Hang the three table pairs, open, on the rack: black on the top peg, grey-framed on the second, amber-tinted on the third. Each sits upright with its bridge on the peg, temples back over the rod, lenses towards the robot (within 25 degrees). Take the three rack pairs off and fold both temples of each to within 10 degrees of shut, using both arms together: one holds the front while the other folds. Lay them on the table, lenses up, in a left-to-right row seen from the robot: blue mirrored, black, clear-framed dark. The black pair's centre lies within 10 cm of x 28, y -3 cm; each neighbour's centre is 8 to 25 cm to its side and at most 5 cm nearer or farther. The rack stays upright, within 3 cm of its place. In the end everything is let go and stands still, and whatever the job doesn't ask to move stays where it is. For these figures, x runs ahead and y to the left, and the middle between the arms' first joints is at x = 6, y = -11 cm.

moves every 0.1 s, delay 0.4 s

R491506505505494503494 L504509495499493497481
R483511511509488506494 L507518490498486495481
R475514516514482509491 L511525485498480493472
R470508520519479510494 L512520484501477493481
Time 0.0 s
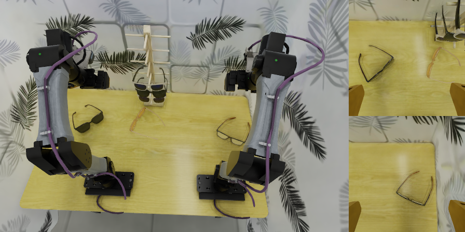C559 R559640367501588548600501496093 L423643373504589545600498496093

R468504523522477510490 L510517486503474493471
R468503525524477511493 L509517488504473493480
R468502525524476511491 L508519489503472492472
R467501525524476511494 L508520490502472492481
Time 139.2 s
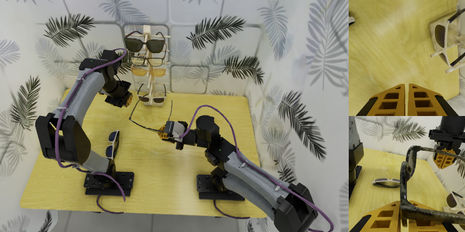C559 R483667336406520528521470593004 L452673372523596514543477587000

R501509503 L514497499
R501507502 L514497499
R500504500 L511497501
L508497502
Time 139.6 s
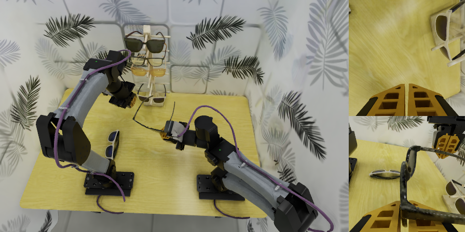C559 R484671337409525531524472593004 L456673370524596513543478587000

R500498500 L505497503
R500497501 L504497503
R500497500 L505497502
R499497500 L504497502
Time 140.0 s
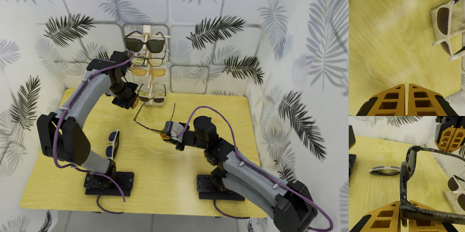C559 R484674338409528532524474593004 L459673369524596512543478588000

R499497500 L502497502
R499497500 L500498502
R499497500 L500498501
R499498500 L500498501
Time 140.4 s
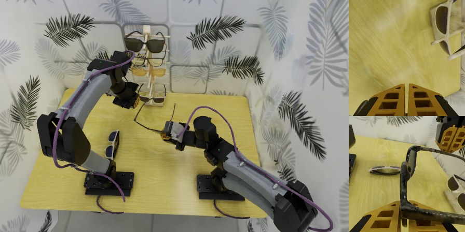C559 R484674338409528532524474593004 L460673370525596513543477587000

L500498500
L500498500
L500498500
hold
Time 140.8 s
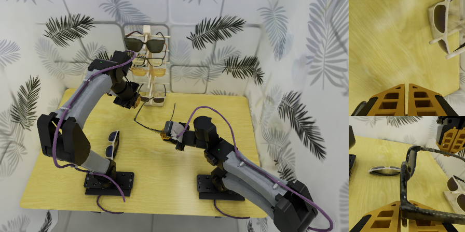C559 R484673338409528532525473593004 L460673370525596513543477587000

hold
hold
L513496494
L525494487
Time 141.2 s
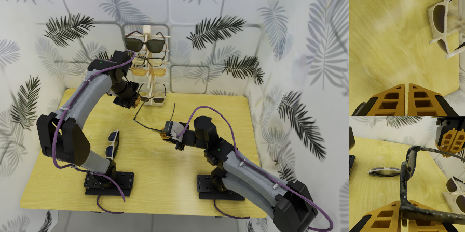C559 R484673338409527532525473593004 L460673370525596514543476587000

L533492481
L532492481500497500500
L527494479500495501500
L522497477500494501500
L517500474500494501500
L512503472500494502500
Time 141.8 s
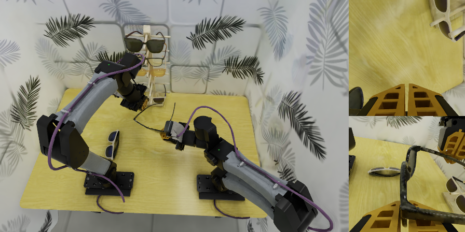C559 R484673338409527532525473593004 L471671364527595513547476585000

L504508481499494503500
L497511492498494504500
L496496500496495500500
L498480500494499496500
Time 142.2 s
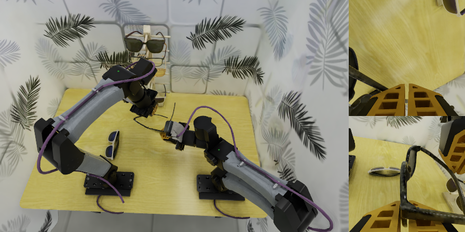C559 R484673338409527532525473593004 L480668355529595514546473585000

L514470499493501492500
L529469496490503490500
L539485492487504492500
L542496490485504494500
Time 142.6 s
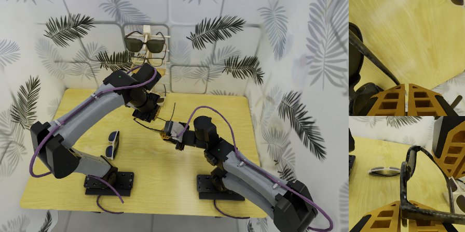C559 R484673338409527532525473593004 L481666353529594515544473586000

L544499488486504494500
L530502491488502496500
L527509496490501497500
L527517500491501497500
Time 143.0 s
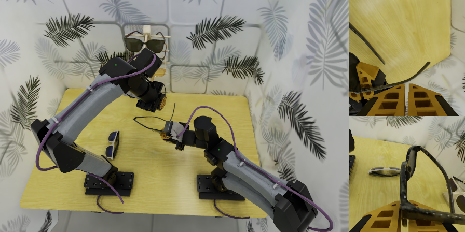C559 R484673338409527532525473593004 L490654355541590514542468585000

L526527505493501498500
L523534510494501498500
L503536511496499501500
L486534512497499504500
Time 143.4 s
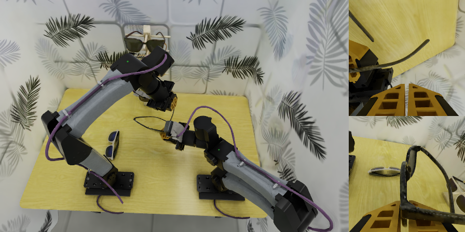C559 R484673338409527532525473593004 L499653353545589507543471586000

L471529508500498508500
L461521506503498510500
R500498500 L467514502504499509500
R500498500 L466513502505499511500
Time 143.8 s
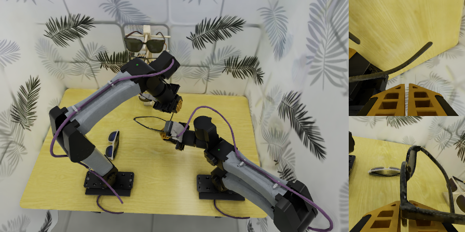C559 R484673338409527532525473593004 L503659354546589505543474587000

R500498500 L465516503504498513500
R500498500 L463520502503498515500
R500498500 L465519502503498514500
R500498500 L470518498502499512500
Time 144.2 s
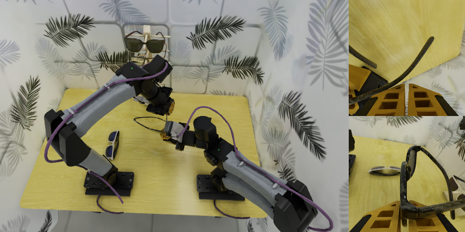C559 R484674338409527532525473593004 L495663356541591509541473587000

L473517496500499510500
L477516495499499509500
L479516494499499508500
L479516494499499508500
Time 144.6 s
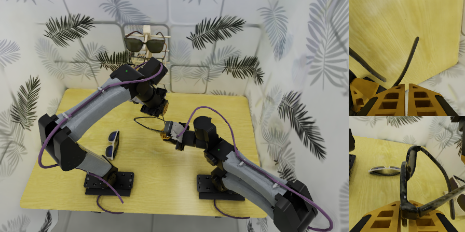C559 R484674338409527532524473593004 L488665356534593514541472587000

L480516494498500508500
L482515494498500507500
L484514496498500507500
L485514497498500507500
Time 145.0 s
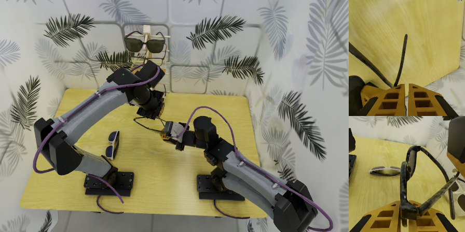C559 R484674338409527531524473593004 L485666355532594516541471586000

L487512498498500506500
L488513498497500506500
L488512497497500506500
L488512497497500506500
